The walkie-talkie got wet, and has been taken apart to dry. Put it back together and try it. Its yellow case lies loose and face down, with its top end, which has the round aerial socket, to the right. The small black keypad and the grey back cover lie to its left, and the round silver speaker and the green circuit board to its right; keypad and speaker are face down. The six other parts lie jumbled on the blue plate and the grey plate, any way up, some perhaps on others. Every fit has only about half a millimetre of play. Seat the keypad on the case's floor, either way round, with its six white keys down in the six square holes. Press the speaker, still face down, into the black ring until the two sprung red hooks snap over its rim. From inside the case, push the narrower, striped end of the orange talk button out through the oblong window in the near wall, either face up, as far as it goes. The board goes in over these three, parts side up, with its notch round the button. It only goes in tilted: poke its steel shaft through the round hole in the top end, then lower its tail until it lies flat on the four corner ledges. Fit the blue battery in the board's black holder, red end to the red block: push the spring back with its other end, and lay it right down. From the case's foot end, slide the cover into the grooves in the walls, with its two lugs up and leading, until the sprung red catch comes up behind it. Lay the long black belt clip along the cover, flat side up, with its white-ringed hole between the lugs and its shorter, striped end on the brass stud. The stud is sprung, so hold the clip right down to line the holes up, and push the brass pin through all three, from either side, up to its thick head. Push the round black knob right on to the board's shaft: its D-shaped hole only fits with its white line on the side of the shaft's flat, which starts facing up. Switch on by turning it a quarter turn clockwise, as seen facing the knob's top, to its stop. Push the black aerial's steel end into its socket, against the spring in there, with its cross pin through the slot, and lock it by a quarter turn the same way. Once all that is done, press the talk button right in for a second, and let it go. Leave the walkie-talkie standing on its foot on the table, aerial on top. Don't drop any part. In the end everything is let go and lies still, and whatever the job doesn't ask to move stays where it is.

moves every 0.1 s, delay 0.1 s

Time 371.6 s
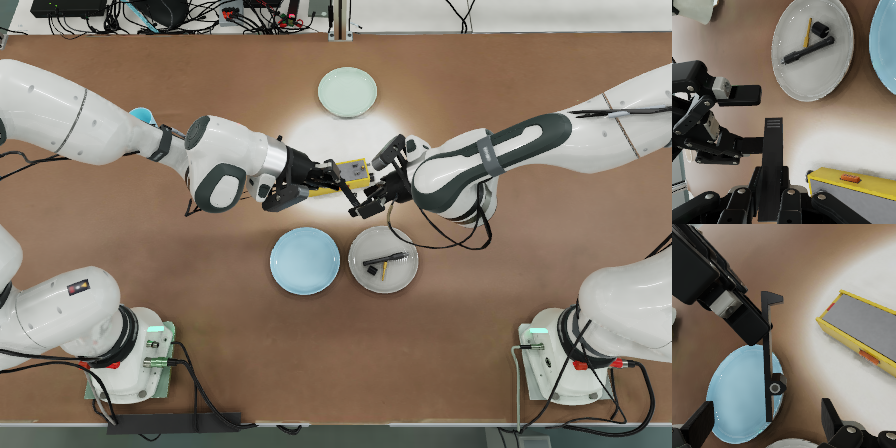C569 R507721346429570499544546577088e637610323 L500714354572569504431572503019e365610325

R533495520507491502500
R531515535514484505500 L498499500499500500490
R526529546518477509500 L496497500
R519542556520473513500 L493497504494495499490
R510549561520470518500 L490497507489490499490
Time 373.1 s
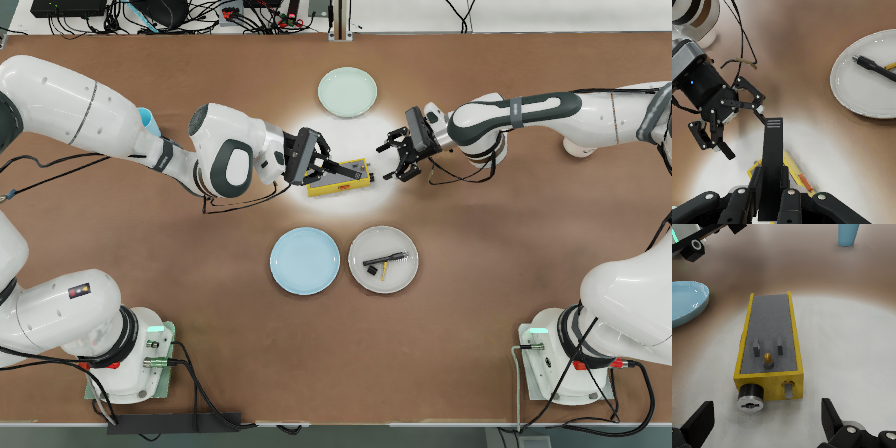C569 R524751387418555485484503599088e660652345 L497723372572569507473537411019e366616331

R494504498503497503500 L515531525459466491490
R494504497503497503500 L514533524461468492490
R494504498502498503500 L514535519467474493490
R495504499501499503500 L513535514473480494490
R496503500 L511532508481487495490
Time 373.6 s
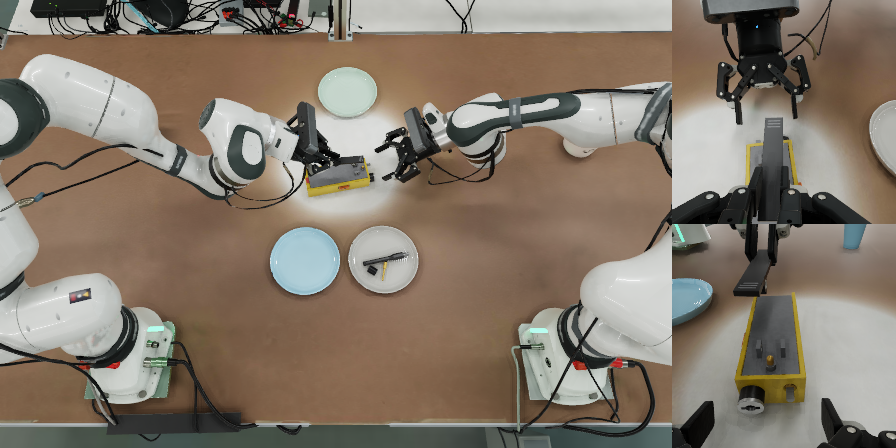C569 R523751387418554484481500598088e660653345 L499731381574567507512497401019e369624338

R497502501 L509529503487492496490
L508523500491496497490
L506519499494498497490
R501498501 L506515498495498498490
R501497500 L505514498496499498490
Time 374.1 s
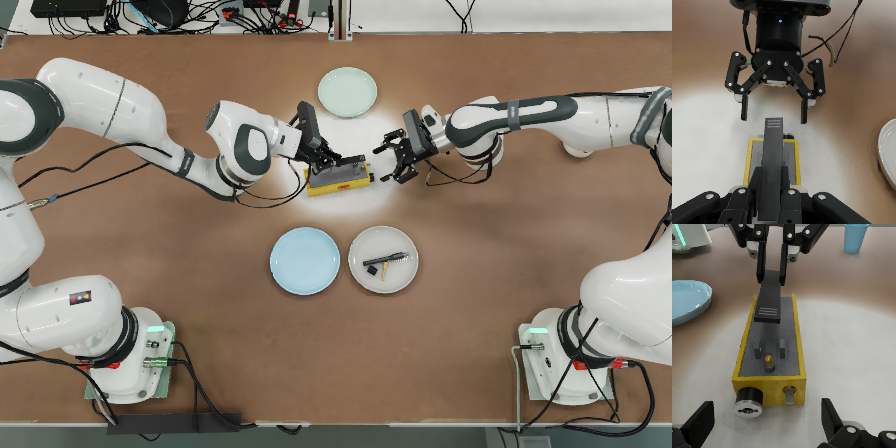C569 R522752387416553484481500598088e660656346 L500735382575566506517490402019e369629341

R501497500 L505513497496499498490
R501497499 L505513497496499498490
R502498499 L505512498496499499490
R502499499 L504510499
R503499499 L503505500e500508504
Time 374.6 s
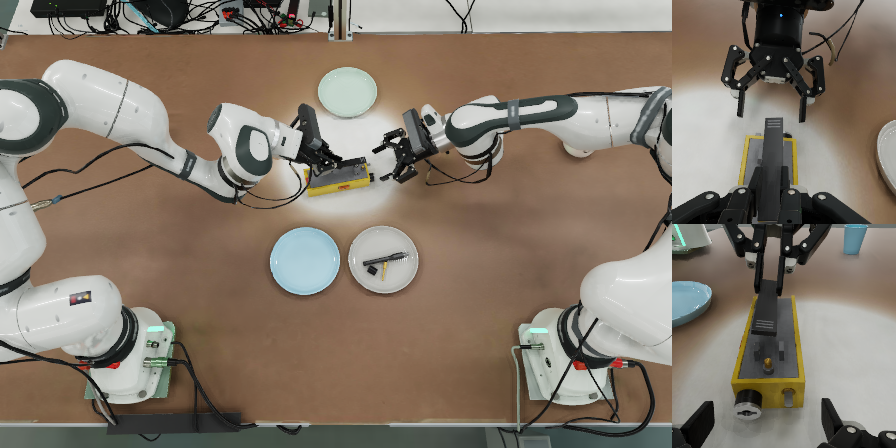C569 R522752387416552484481500598088e660656346 L501738382576565505519485403019e370632342

R503499499
R503499499
R502499498 L498498500
R502499498 L498498499
R502500498 L497498499
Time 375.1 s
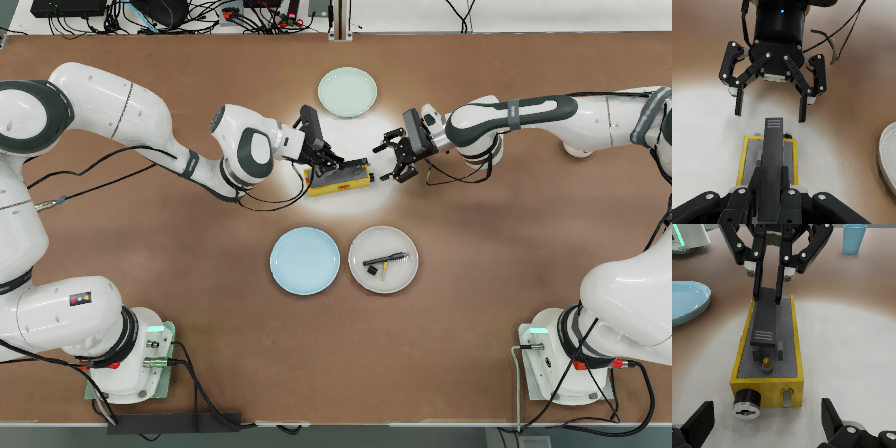C569 R522752387416553484481499598088e660656346 L502738382576565504518485403019e370633343

R502500498 L497499499
R502500497 L496499499
R502500498 L496500498
L496500498
L497500498
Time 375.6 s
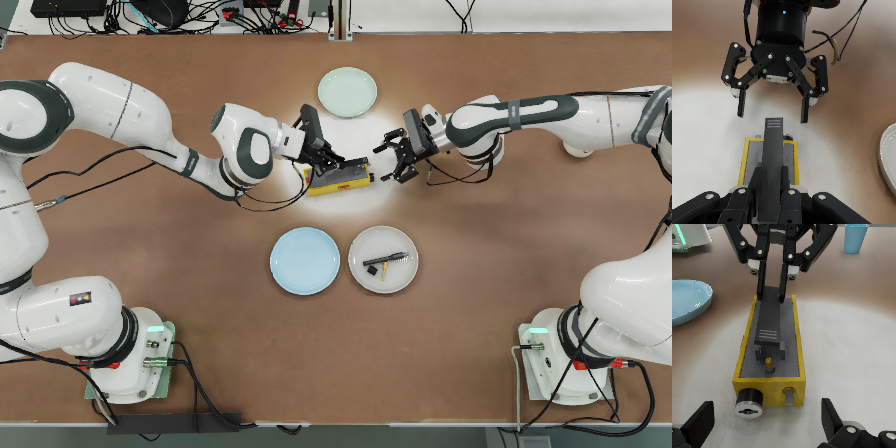C569 R523752387417553484481499598088e660655345 L502738382576565505518485403019e370633343

L497499498
L498499498
L499498499
L500498499
L500497500
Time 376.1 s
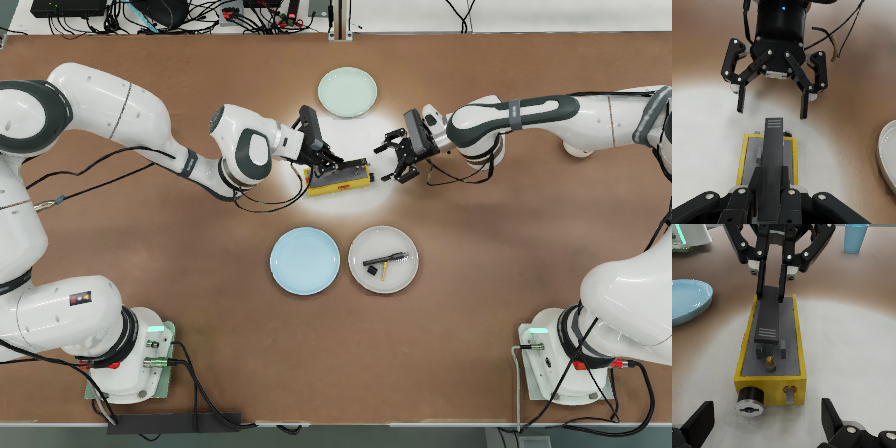C569 R523752387417553484481500598088e660655345 L501739382576565504518485403019e369633343

L500497500
R496502500 L500498500
R492504499
R487507498500501499500
R482510497
R479514496
R477516496
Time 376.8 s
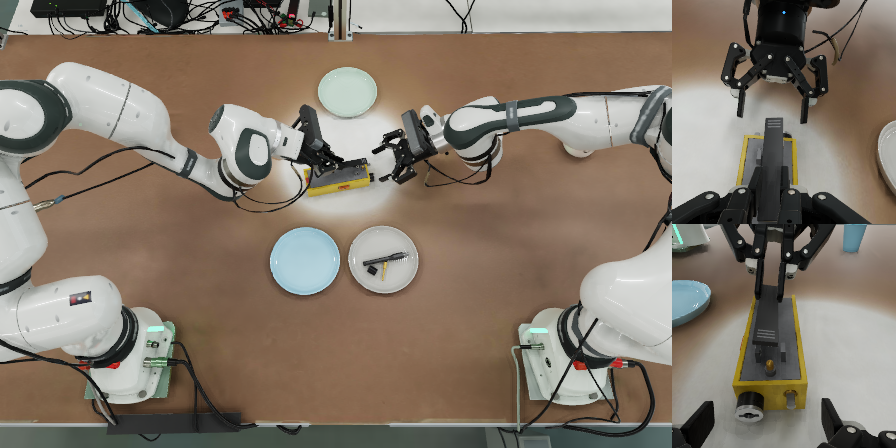C569 R520752386417554485482500598088e658655346 L501738382576565505518486403019e369633343

R479516499
R480515502
R483514505
R484513506
R485512507
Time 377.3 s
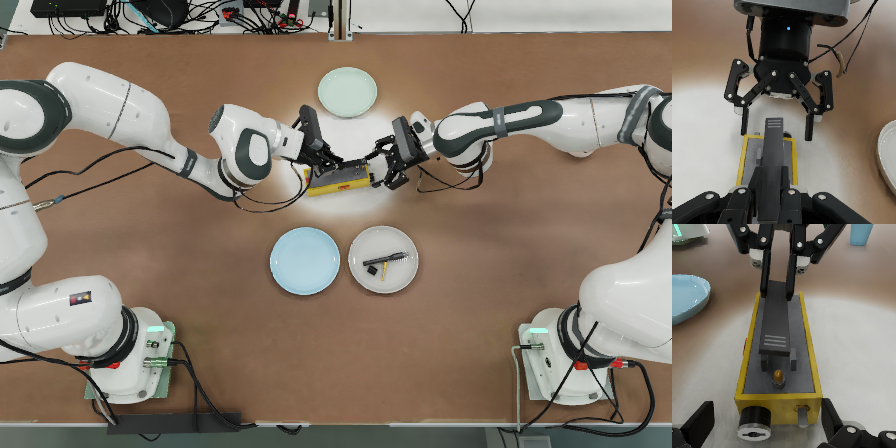C569 R516755383418556484481499598088e654656347 L501738382576565505518486403019e369633343

R485512507
R486511507
R486511506
R488510506
R489509506
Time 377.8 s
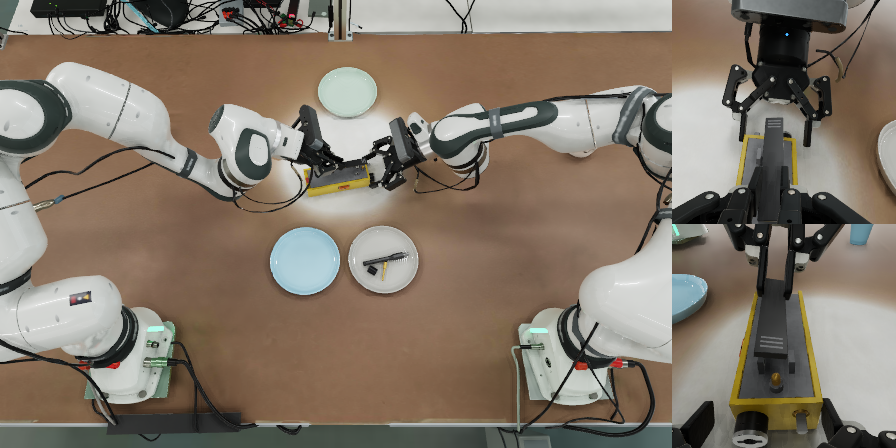C569 R515756383418555484481500598088e652657348 L501738382576565505518486403019e369633343

R490509506
R490509506
R491508505
R493506504
R496503502
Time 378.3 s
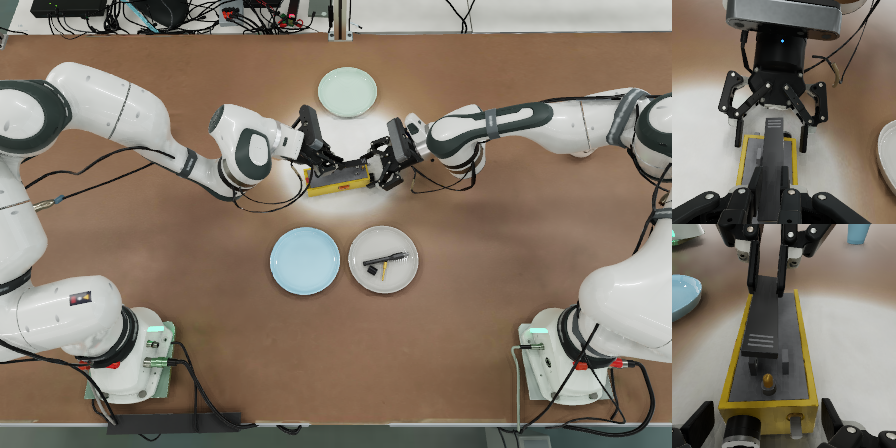C569 R512758384417554485482501598088e651659349 L501738382576565505518486403019e369633343

hold
R502498500
R502497499
R502497499
R502497499
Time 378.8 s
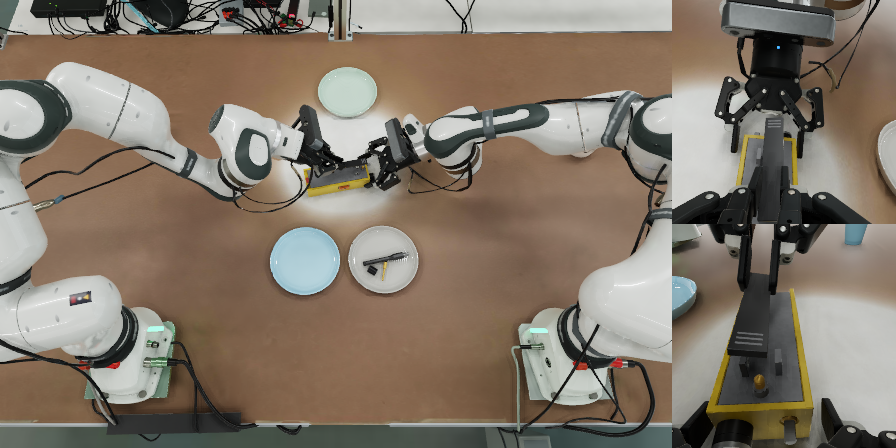C569 R512759385417554485483501598088e651661349 L501738382576565505518486403019e369633343

R502497499
R502498499
R503498499
R503498499
R503498499
R503498498
R502499498
R502499497
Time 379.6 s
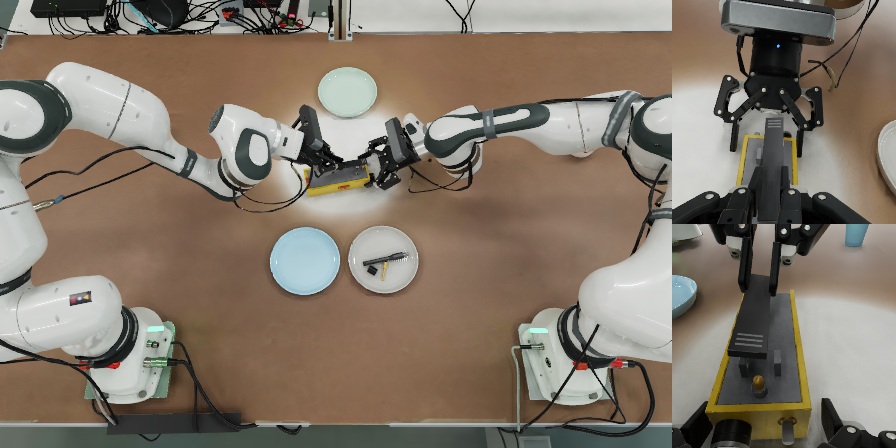C569 R512759386417554485482500598088e651661349 L501738382576565505518486403019e369633343

R502499496
R502500496
R501500497
R501500498
hold
hold
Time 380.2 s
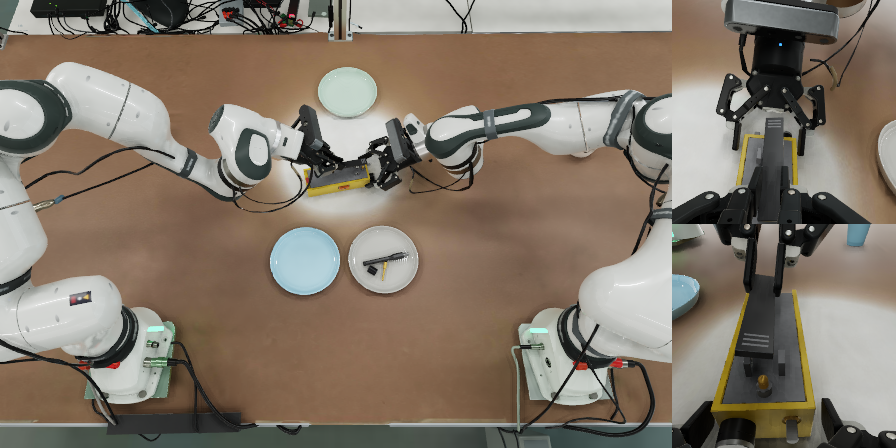C569 R512759385417554485482500598088e651661349 L501738382575565505518486403019e369633343

R500500500500500500460
R500500500500500500460
R500500500500500500460
R500500500500500500460
R500500500500500500460
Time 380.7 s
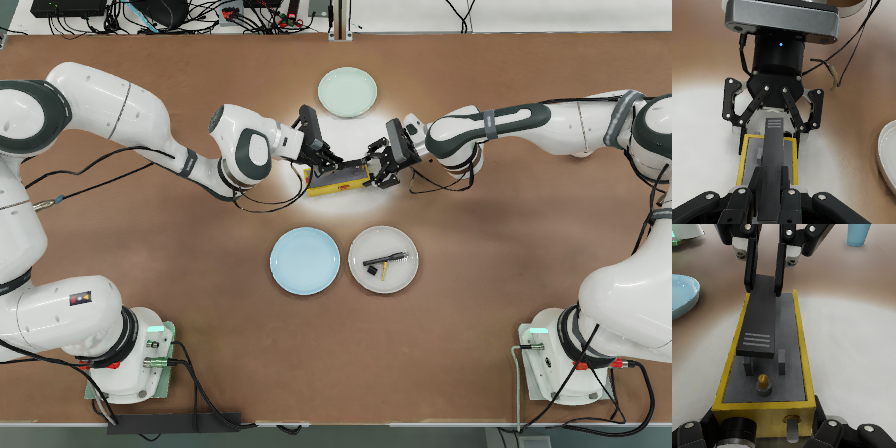C569 R512759385417554485482500598071e651661349 L501738382575565505518486403019e369633343

R500500500500500500460
R500500500500500500460
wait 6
R500502500
R500505500
R500507500
R500510500
R500510500
R500510500
R500510500
R500510500
R500510500
R500510500
R500510500
R500510500
R500510500 L500503500501500498490
R500510500 L500505500502500497490
R500510500 L500508499502500495490
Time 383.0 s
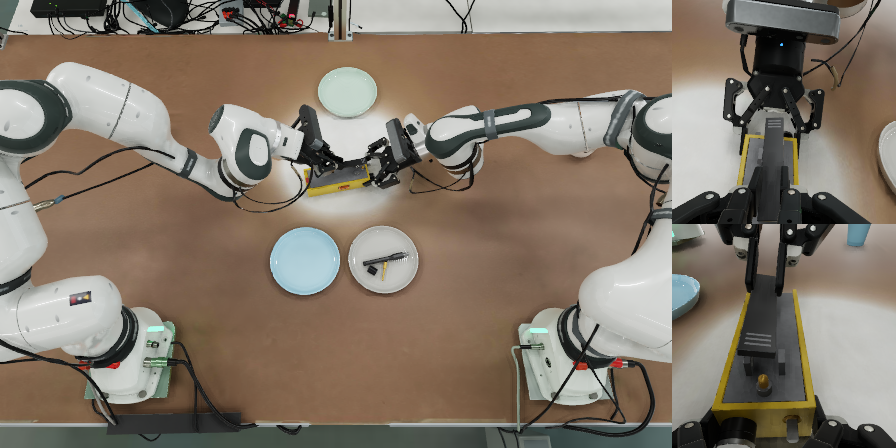C569 R512759385417554485482500598071e651661349 L501738382575565506519487403019e369634344

R500510500 L500511497501500494490
R500510500 L501511496501500494490
R500510500 L501508496500501494490
R500510500 L502504496500501495490
R500510500 L501501497500501495490
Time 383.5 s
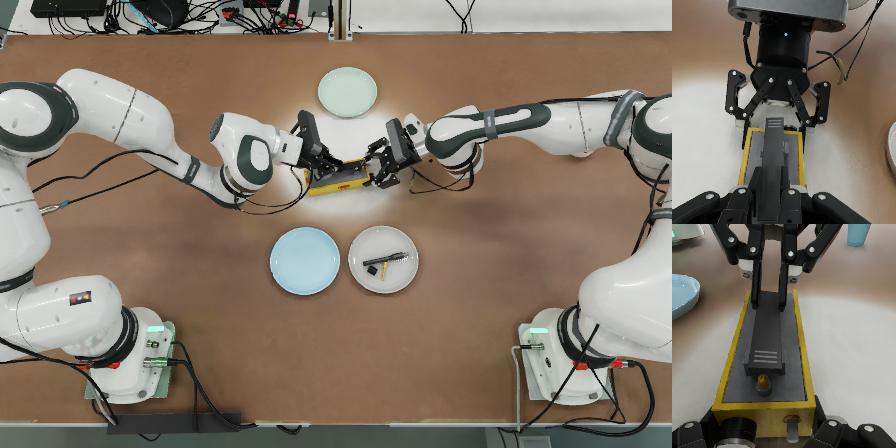C569 R512759385417554485482500598071e651661349 L500743382577564507520487403019e368638346

R500510500 L502498498501501496490
R500510500 L502497498501502496490
R500510500 L502497498501502496490
R500510500 L502498498500502496490
R500510500 L502498498500501496490
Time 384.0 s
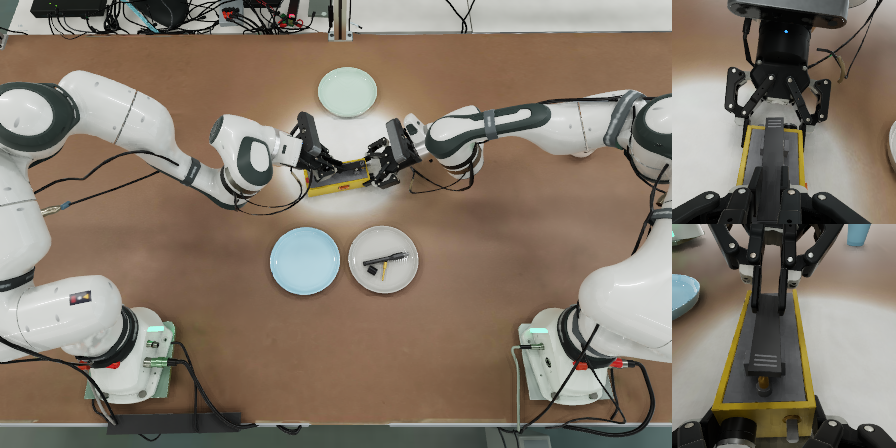C569 R512759385417554485482500598071e651661349 L500743382577564507520487403019e367640346

R500510500 L502499498500501496490
R500510500 L502499498500501496490
R500510500 L501499498500501497490
R500510500 L501499499
R500510500 L501498499
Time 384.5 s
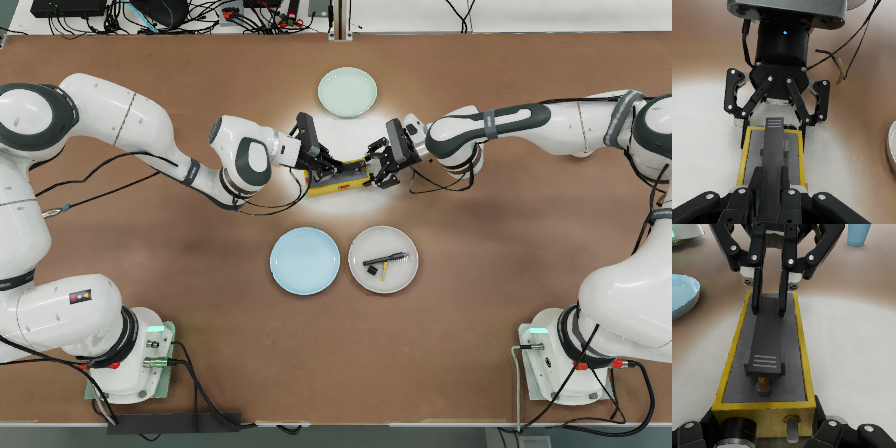C569 R512759385417554485482500598071e651661349 L500744382578562507519487403019e366642347

R500510500 L501498500
R500510500
R500510500 L501498501
R500510500 L501499501
R500510500 L501499502
R500510500 L500499502
R500510500 L500499502
R500510500 L501500502
R500510500
R500510500 L501501502
R500510500 L501501502
R500510500 L501502502
R500510500 L501501501
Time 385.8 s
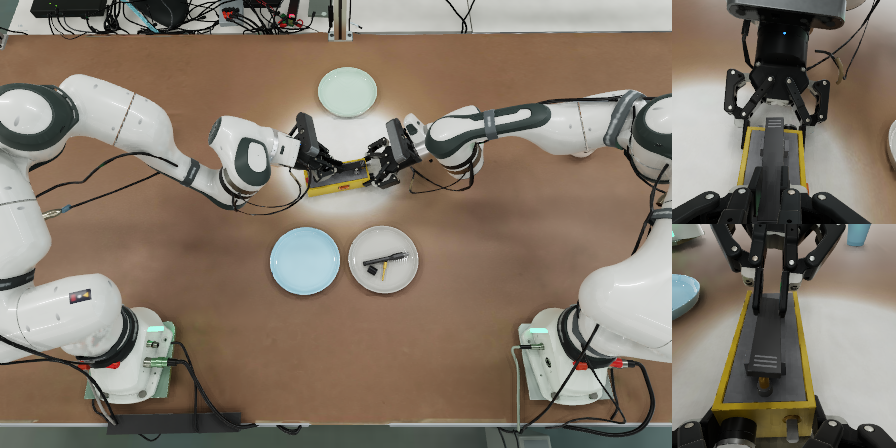C569 R512759385417554485482500598071e651661349 L500744382579561507518487402019e365643347

R500510500 L501501501
R500510500 L501501501
R500510500 L501501501
R500510500 L501501501
R500510500 L501501501
R500510500
R500510500
R500510500
R500510500
R500510500 L502500500
R500510500 L502500499500500501490
R500510500 L502499499501500501490
R500510500 L502499499502500502490
R500510500 L502499499503500503490
R500510500 L502499499504500503490
R500510500 L502499499505500504490
R500510500 L502499498505500505490
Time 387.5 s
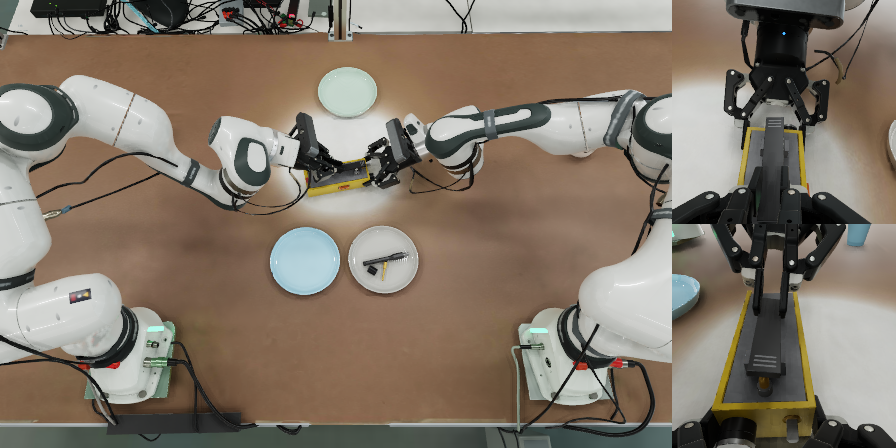C569 R512759385417554485482500598071e651661349 L500744382579561507518489402019e365644348

R499510500 L502499498506500505490
R499510500 L501499498506500506490
R499510500 L500499498506500506490
R499510500 L499499498505500506490
R499510500 L497500498505500507490
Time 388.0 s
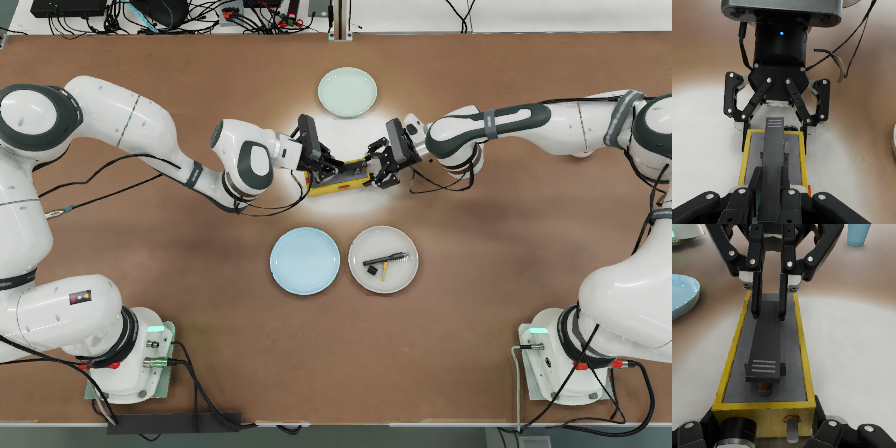C569 R512759385417554485482500598071e651661349 L501744382578562510518493402019e367644348

R499510500 L496500497505500507490
R499510500 L496501497505501507490
R499510500 L495501497505501506490
R499510500 L495501497505501506490
R499510500 L494501498505500506490
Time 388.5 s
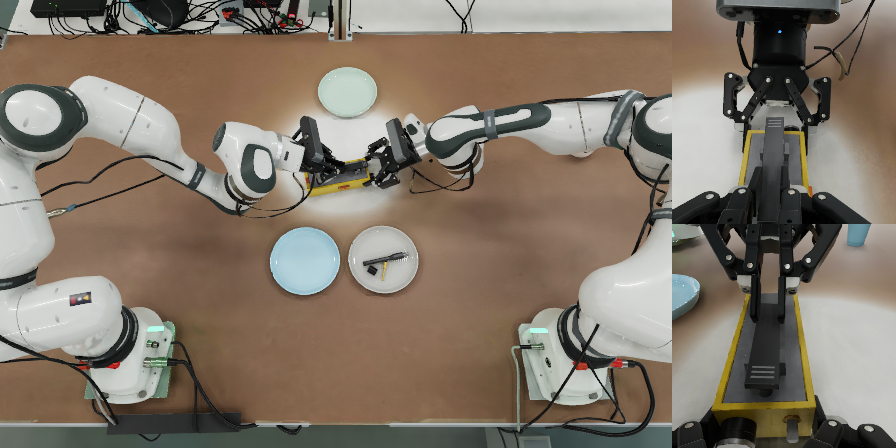C569 R512759385417554485482500598071e651661349 L502745382577562512518496402019e369643348

R499510500 L494501498505500506490
R499510500 L494500498504500505490
R499510500 L494500498503500505490
R499510500 L493499498503500505490
R499510500 L493498498502500504490
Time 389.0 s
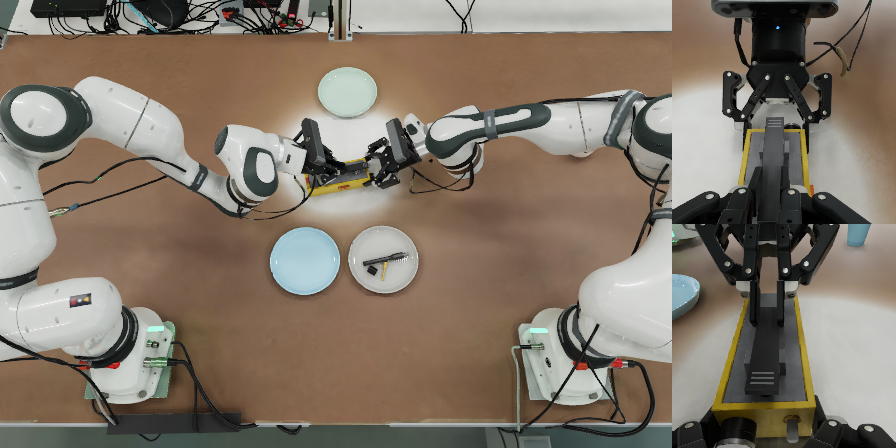C569 R512759385417554485482500598071e651661349 L502746382576564514518500402019e371642347

R499510500 L494497499501500503490
R499510500 L495496499
R499510500 L497496500
R499510500 L499497500
R499510500
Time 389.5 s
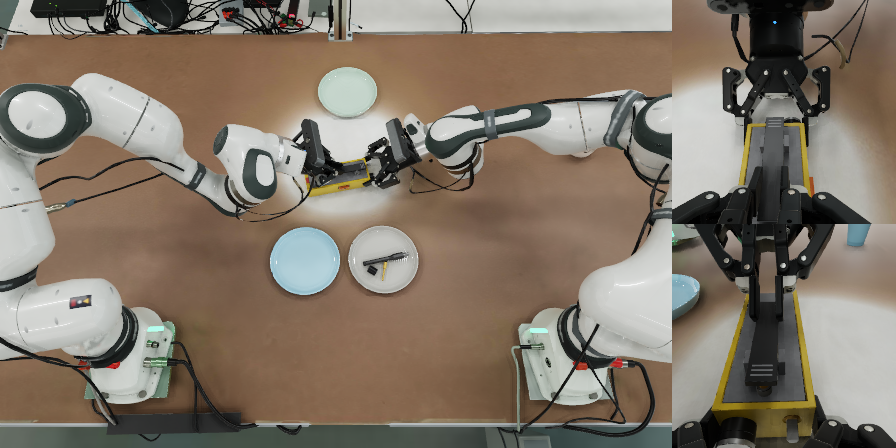C569 R512759385417554485482500598071e651661349 L500745382574566515518502402019e373639346

R499510500
R499510500
R499510500
R499505500500500500518
R499501500500500500518
R499500500500500500518
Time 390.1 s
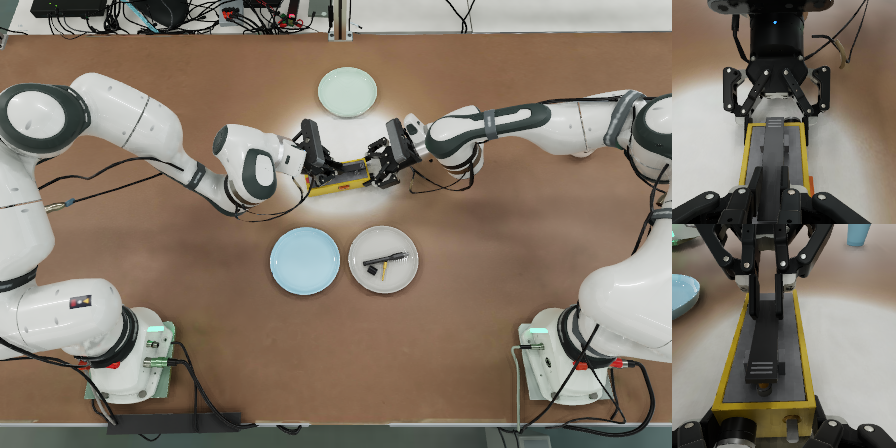C569 R512759385417554485482500598072e651661349 L500745382574566515518502402019e373638346

R499499500500500500516
R499494501
R500490501
R502488502 L502499501
R504486502 L502499501
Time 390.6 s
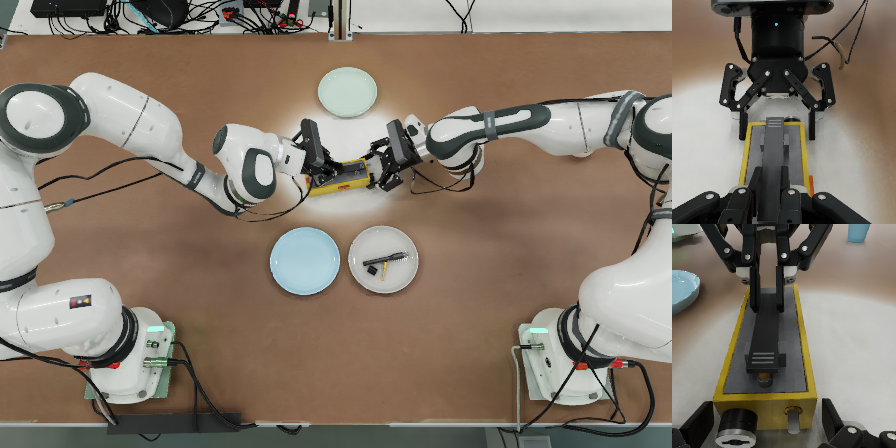C569 R513760385418555485482500598089e652661349 L500745382574566514518501402019e372638346

R505484502 L502500501
R506482501 L502500501
R506481500 L502500501
R506481499 L502500501
R506481499
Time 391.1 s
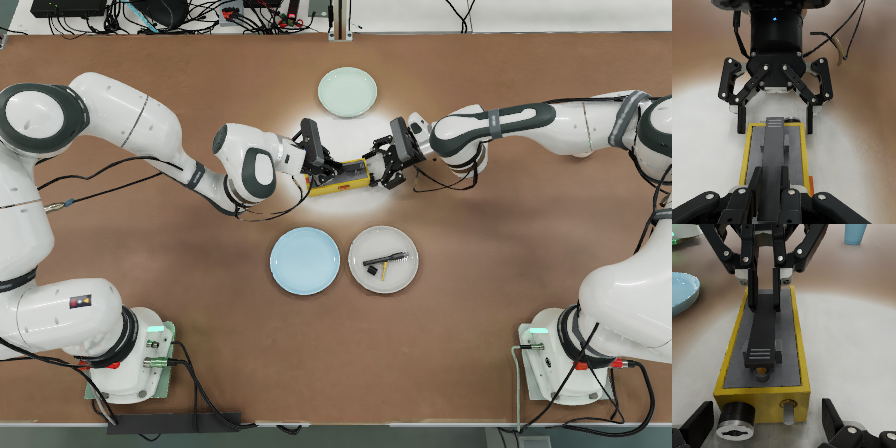C569 R516758386417554485482500598089e654660348 L500745382574566514518501402019e372638346

R506481499
R508480500
R509479500
R515474496500500498500
R520470492501500496500
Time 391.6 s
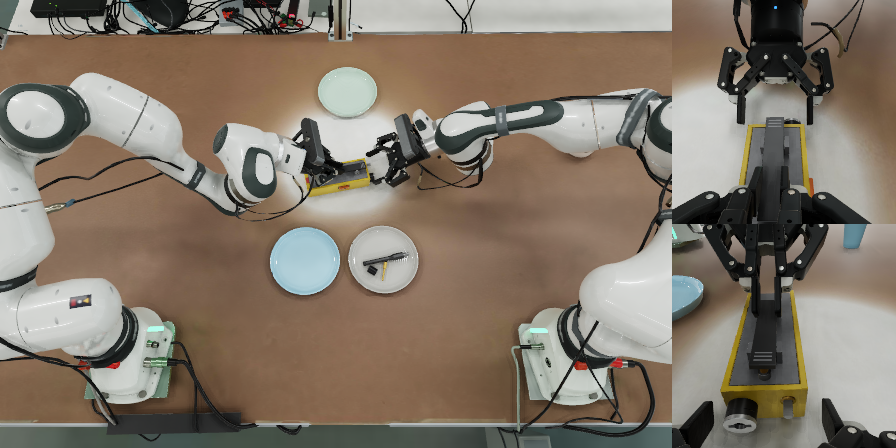C569 R518755386417554485482499598089e656655346 L501745382574566514518501402019e372639346

R526467475502499488500
R530465460503500481500
R532469437505500469500
R533473420508500460500
R535477409511501453500
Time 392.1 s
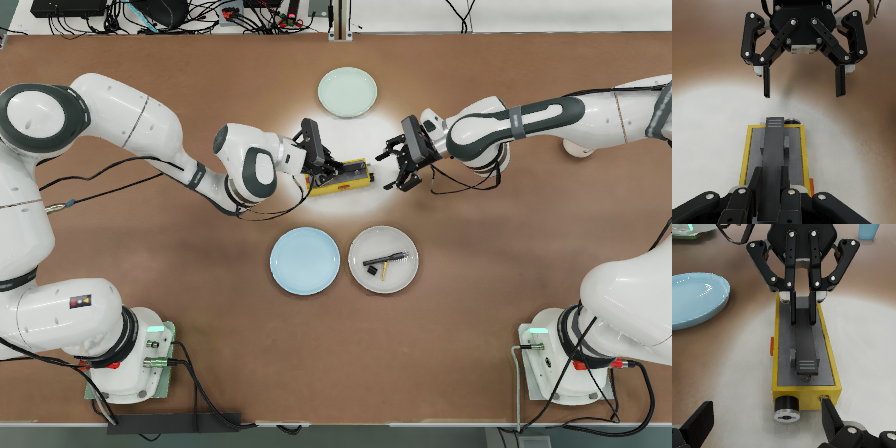C569 R525746371428567483478501598089e652635336 L501745382574566514518501402019e372639346

R537479407515501449500
R538479413517502449500
R538476419519503450500
R533476436518503458500
R526478452517503466500
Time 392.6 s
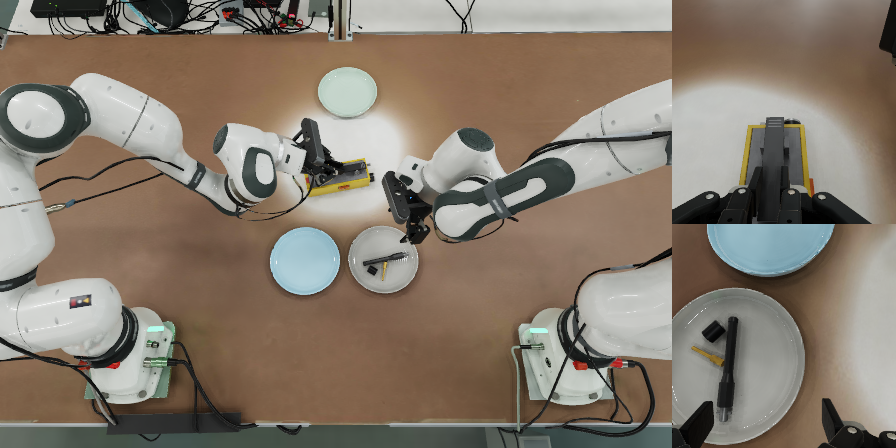C569 R537744331480597488475506597089e624600304 L501745382574566514518501402019e372639346

R516484474514503478500
R506491487509502488500
R497495496504502496500
R492496500
R489495501
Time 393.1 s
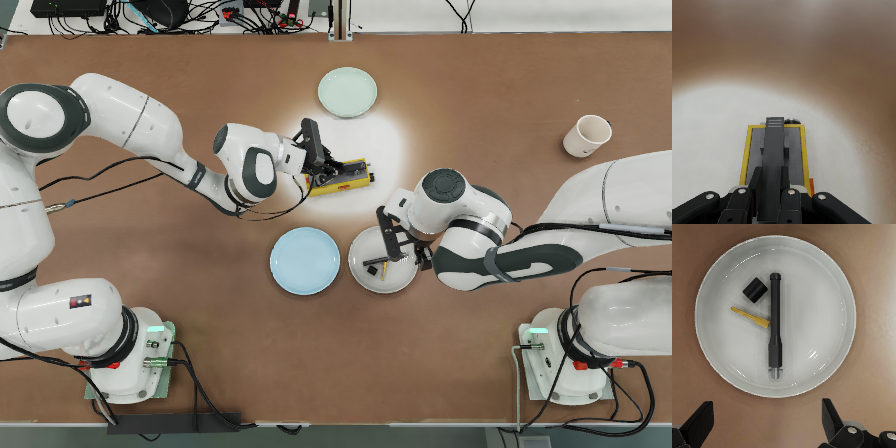C569 R544741324501600501476499597089e616593281 L501745382574566514518501402019e372639346

R487494501
R487494500
R487494500
R487494500
R487495500
R490496498
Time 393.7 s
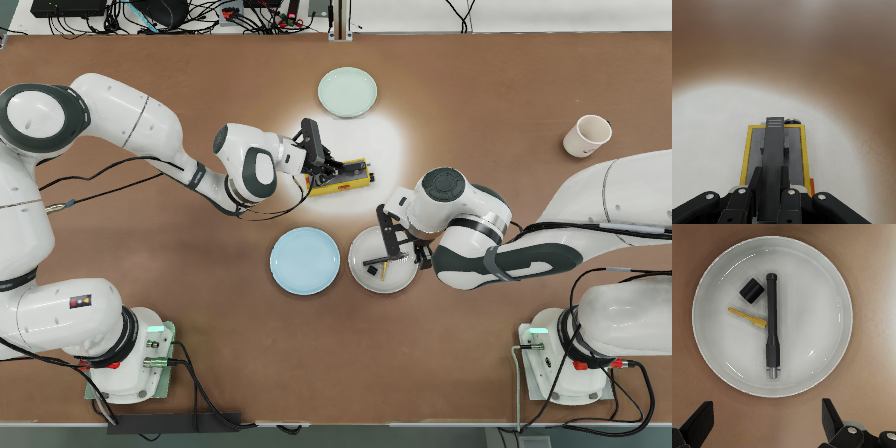C569 R543740325500600502478498598089e616593281 L501745382574566514518501402019e372639346

R493498497
R497500496
R499501497
R500501498
hold
